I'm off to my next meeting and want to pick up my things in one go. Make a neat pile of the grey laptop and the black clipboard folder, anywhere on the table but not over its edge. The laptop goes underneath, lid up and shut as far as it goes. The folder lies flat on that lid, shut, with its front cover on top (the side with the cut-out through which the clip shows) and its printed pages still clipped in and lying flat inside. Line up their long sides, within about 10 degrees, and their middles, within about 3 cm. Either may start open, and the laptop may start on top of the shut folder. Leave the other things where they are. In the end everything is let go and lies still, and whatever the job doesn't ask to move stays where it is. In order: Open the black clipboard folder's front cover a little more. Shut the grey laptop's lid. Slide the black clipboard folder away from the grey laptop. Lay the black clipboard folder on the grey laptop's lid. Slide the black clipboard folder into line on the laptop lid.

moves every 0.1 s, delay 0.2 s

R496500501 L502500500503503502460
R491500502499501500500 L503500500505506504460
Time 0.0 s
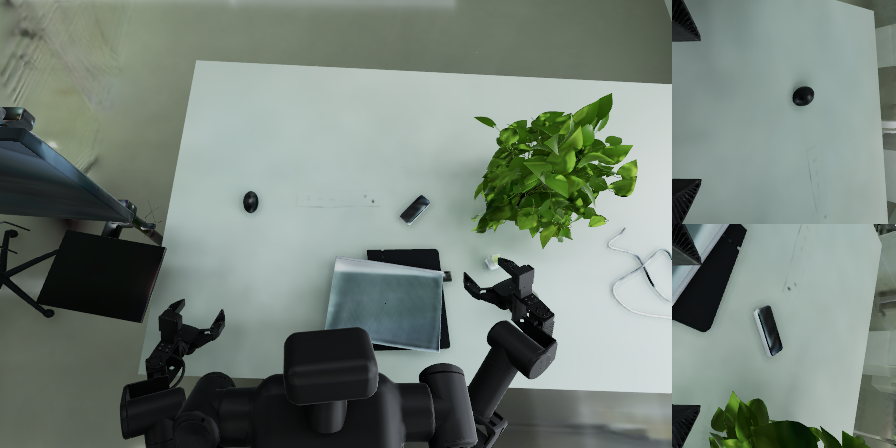C569 R604784330467557575592503538108e576776220 L413786303521559578597500474108e425747174

R484502504498503500500 L507505498507510505460e486473488
R480503506497503500500e503498493 L510505499509513507473e479470489
R478504507497502500500e505497493 L514510497509514507488
R480505506497501499500 L516509499510514507495
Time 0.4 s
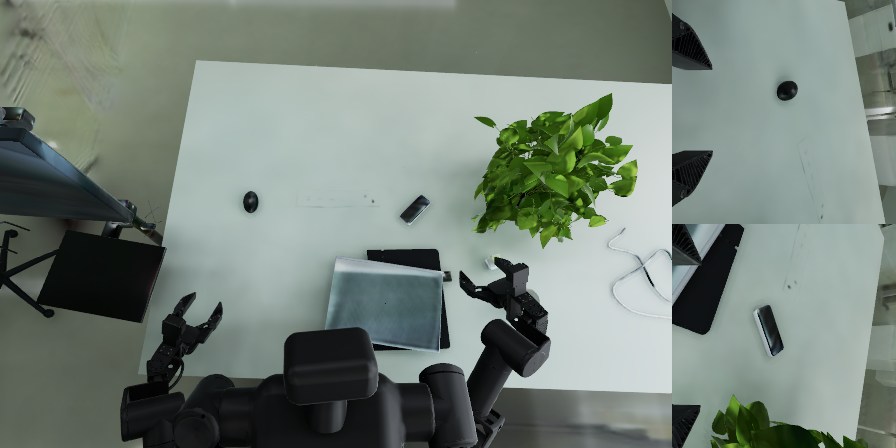C569 R602784330469558575594503535108e575776220 L414785304524553581594508466072e424743171

R479506508498502499500 L519510500510513507500e478489503
R480506509498502499500 L521510501510513508500e472490507
R479507510498502500500e502500503 L525512499509515508500
R481508511498502500500e503500504 L525511502510514507500
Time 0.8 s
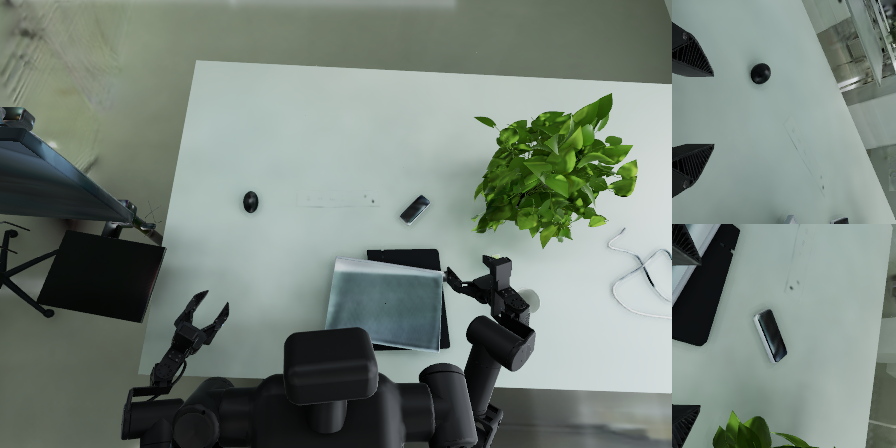C569 R594787333474562574595504531108e575776219 L421787305536543583582528450061e416737171

R482509509497502500500 L526511505511513507500
R483509510498502500500 L527511505511514507500
R483509512498502499500 L529511505511514507500e485515518
R484511511498502500500 L529511506511513508500
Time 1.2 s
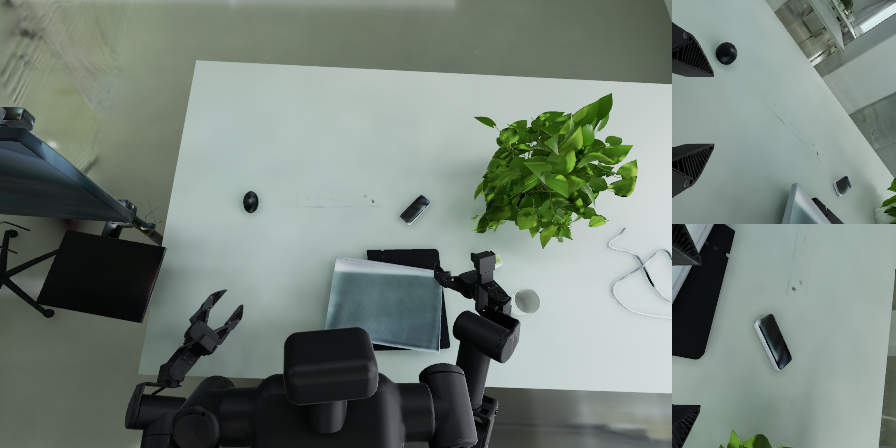C569 R587791337477565573596505526108e575776221 L431791306547537580566546440061e410740176

R483511512498502500500 L532512505511514508500
R486513511498502500500 L532512506511514507500
R485513512498502501500 L532512507511514507500
R487514511497503500500 L533512507511514508500
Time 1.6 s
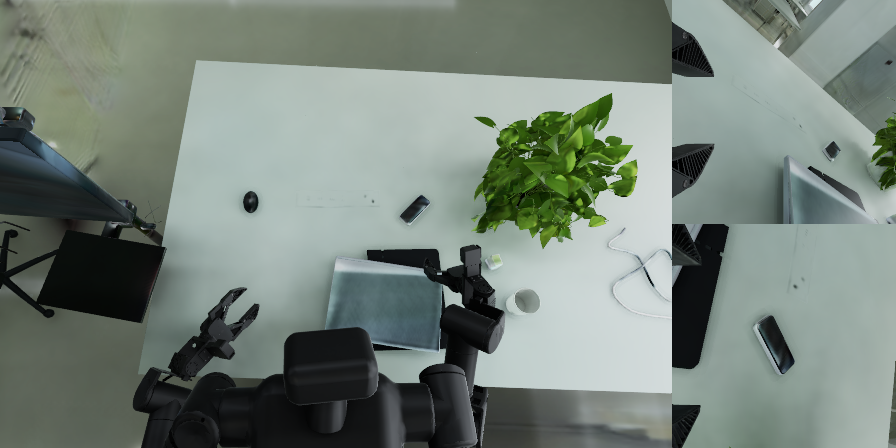C569 R582795340481567572597504523108e573778225 L442795308557532576549561437061e405746182

R486514511497502500500e496502510 L533512506511514508500
R486514511498502500500e496502509 L533512506512514507500
R489516510498502500500 L533512507512514507500
R489516510498502501500 L533513507511514508500
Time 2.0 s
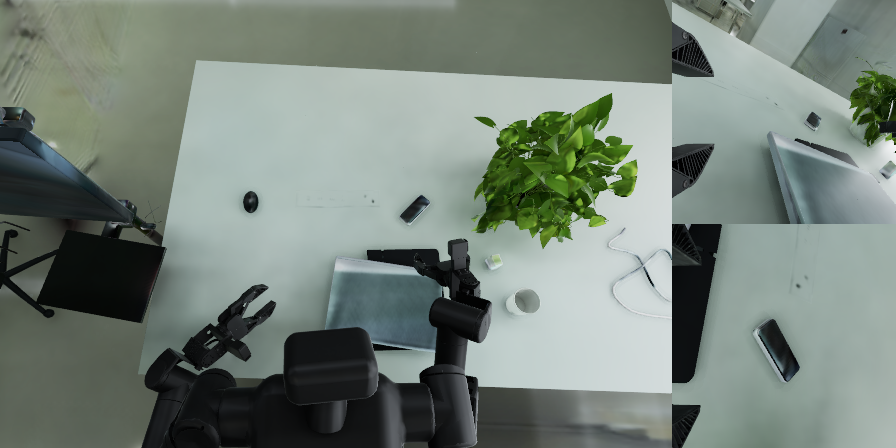C569 R577801345484569570598504518108e569779230 L457802311569528566525577441061e402755193

R490516511498502500500 L533512506511514508500
R490516511498502500500 L532511506511514507500
R490517510497503500500 L531511506512514507500
R491517510497503500500 L530511505512514508500
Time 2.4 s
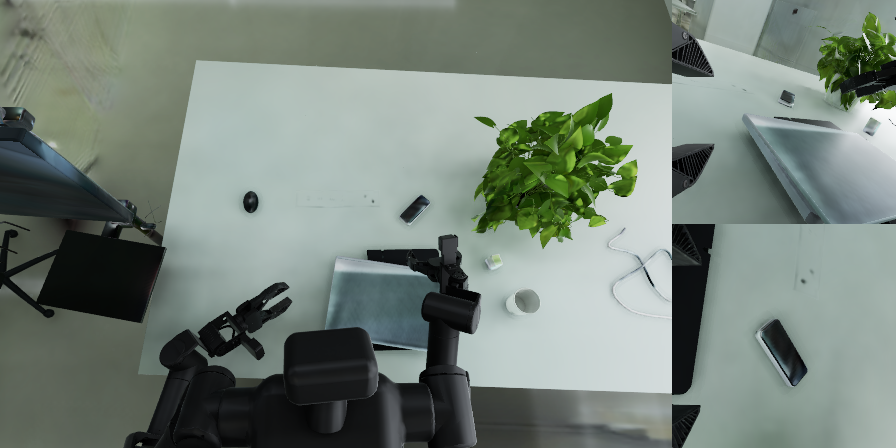C569 R573808349487572568599504515108e566780233 L470807313578528556504587451061e401762205

R490517510498502500500 L529511504511514508500
R492518509498502500500 L528511504511514507500
R493518508497503500500e497500507 L526511504512514507500
R493518508497503500500e498500507 L525510504512514508500
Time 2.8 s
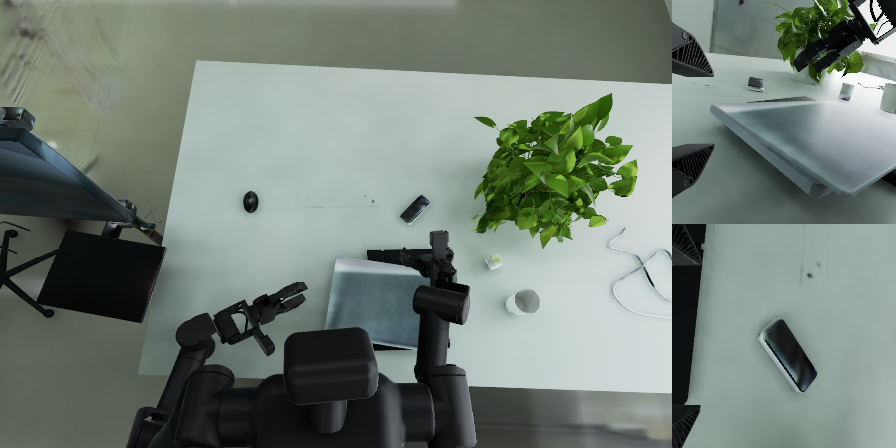C569 R570815352490574566599504511108e561780236 L482813315585530544484593467061e401767217

R496518507498503500500 L523509503511514508500
R495520506498503500500 L522508502511514507500
R496518504497502500500 L517507501510512506500
R497515504498502500500e502500505 L514505501509510505500
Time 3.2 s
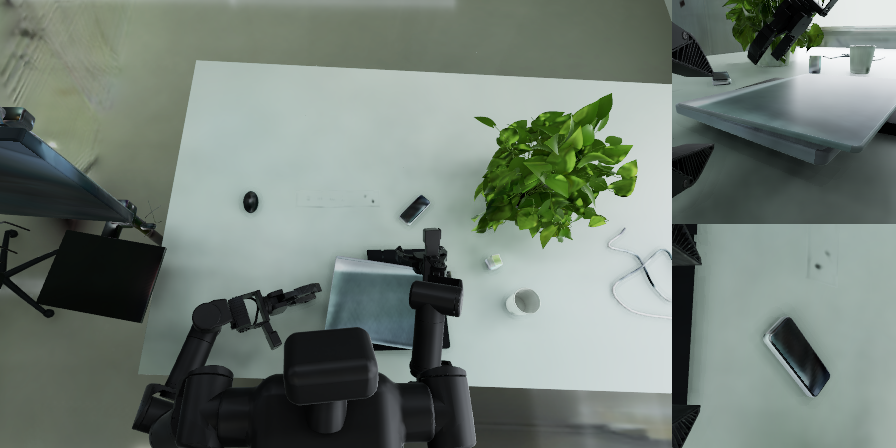C569 R568822355493577564600504506108e559780239 L491818316588535531467594487061e402770229

R498511504499502500500e505500502 L510504500507508504500
R501509501 L508503499505507503500
R501506501499501499500 L505502499503505502500
R501504501 L503502500502503502500
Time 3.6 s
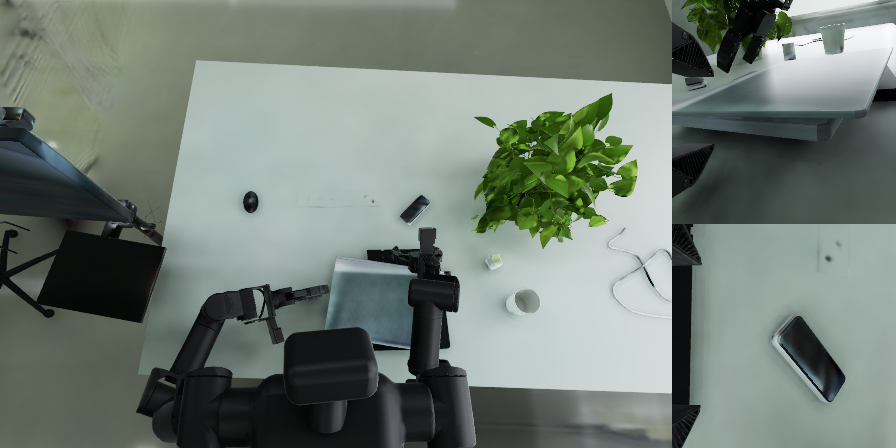C569 R567828356495578562600504503108e558780240 L496820316589539523460592502061e403771236

R499502501e506500501
Re507500500
hold
hold
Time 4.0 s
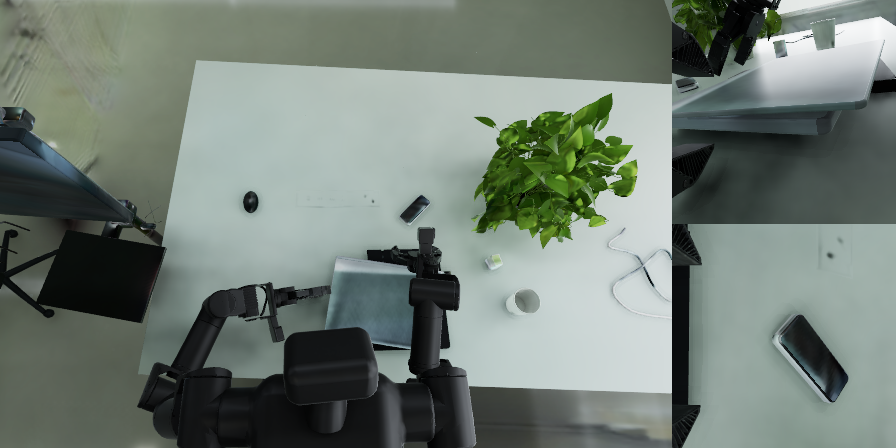C569 R567829357496578562600503502108e558780241 L497821316589540521458591506061e403771238

hold
hold
hold
hold
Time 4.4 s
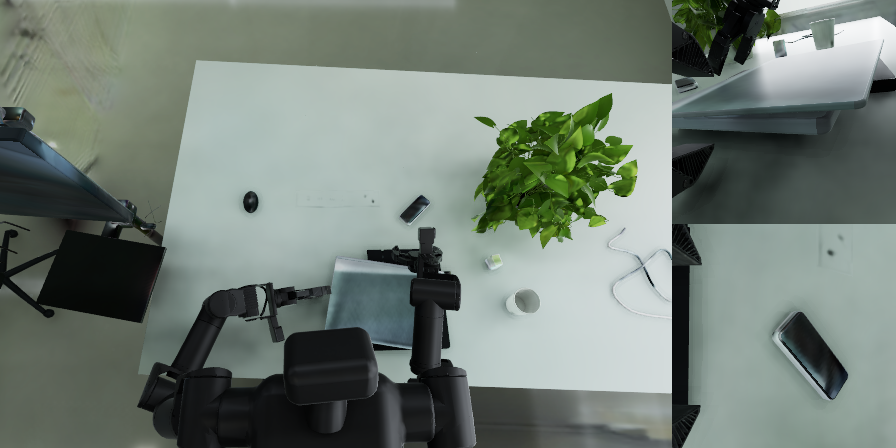C569 R568829356496579562600503502108e559780240 L497821316589540521458591506061e403771238

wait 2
L500501500
L500502500
L500503500
L501503500
L501503500
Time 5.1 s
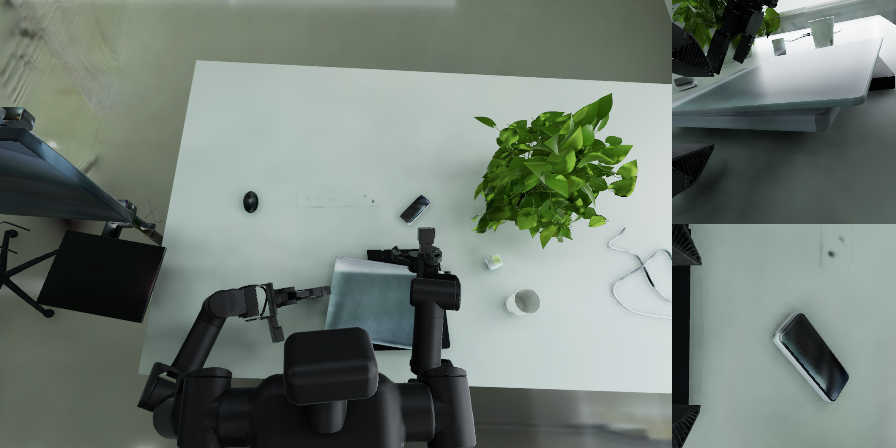C569 R567829356496579562600503502108e559780240 L497822315589540521458590506061e403771238

L501503501
L501503501
L501502501
L501503500
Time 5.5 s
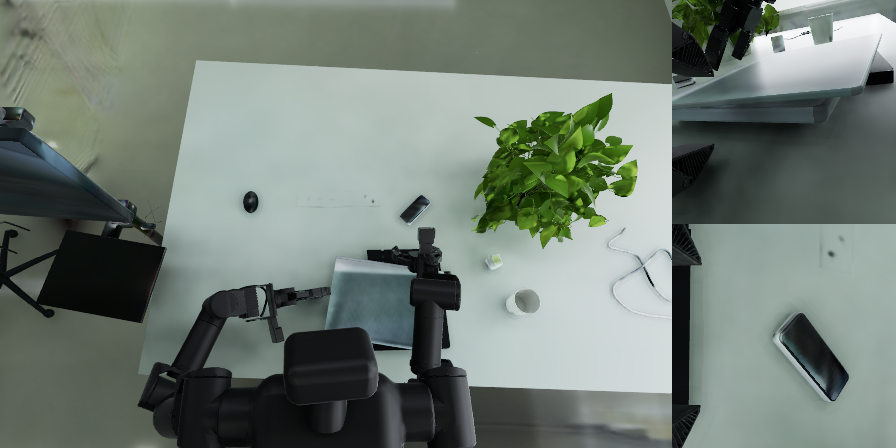C569 R567829356496579562600503502108e559780240 L497823315589541521457590506061e403771239

L501504500
L500500500
hold
hold
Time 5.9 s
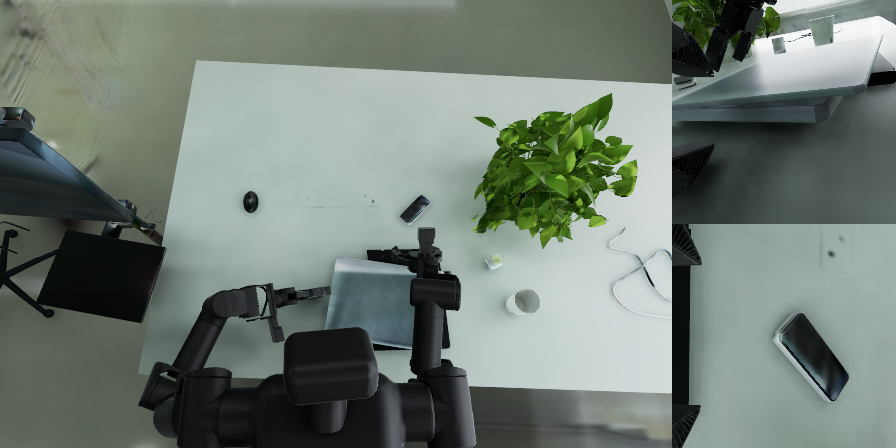C569 R567829356496579562600503502108e559780240 L497823316589540521458591506060e403771239

hold
hold
R500504499 L505500500
R500508498 L509499500
R500510497 L516499501
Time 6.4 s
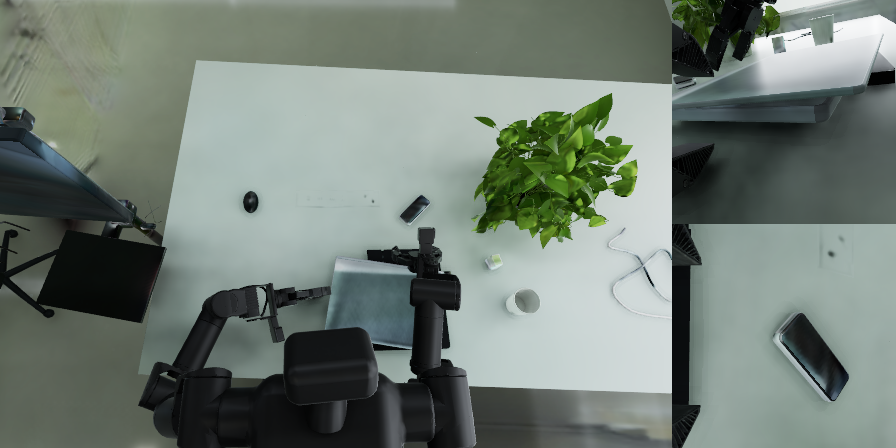C569 R568830356496579562600503502108e559780240 L497824316589540521458590506060e404771239

R499510497e509499496 L521499501
R499508498e512499497 L522499500
R503507497499500500500 L519499501
R501506497 L515499501
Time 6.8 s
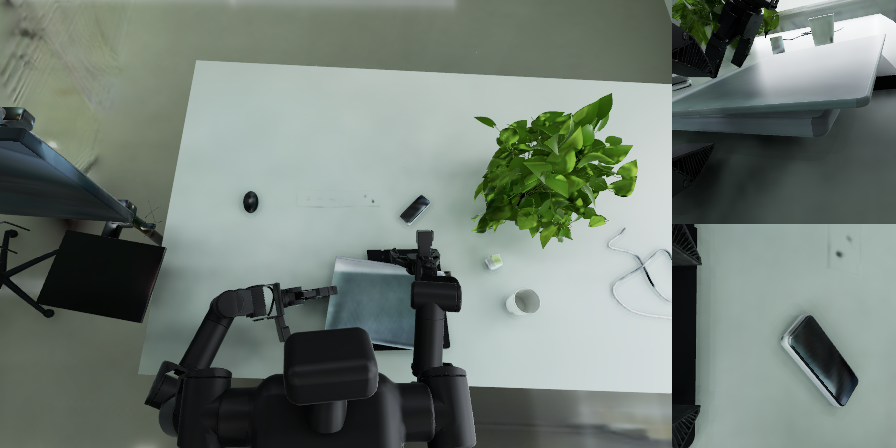C569 R567833355496579562600504502108e560780239 L503824316589541521457590506060e407773239

R500506496498500500500 L512499501
R500508495e510499499 L507496501500500497500
R500509494497500500500e513498499 L503493501500500495500
R501510492497500500500 L500488501499500491500
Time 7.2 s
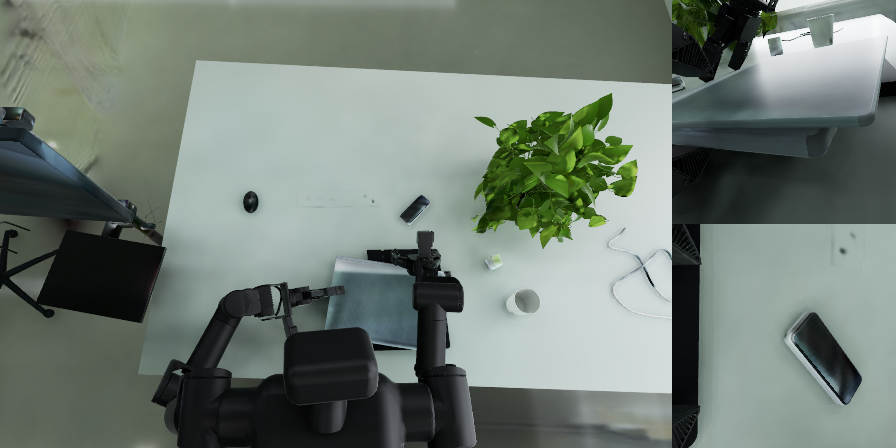C569 R567834355496579562600503502109e562780238 L507824316589541521458590506060e410774240

R500511492497500500500 L500483501498500488500
R500510492497500500500 L501485502499500491500
R500510492497501500500e510498498 L502485504500500492500
R500510492497501500500e513498497 L502483504500500491500
